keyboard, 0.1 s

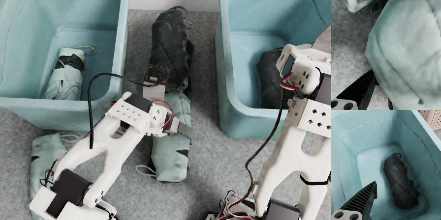R 205 339 229, 24 67 70, 93 6 -37, 84. L -10 503 180, 9 98 16, 97 -5 -24, 84. Camera 563, 1 92 40, 100 -1 0

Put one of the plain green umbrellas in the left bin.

L> a1 x41
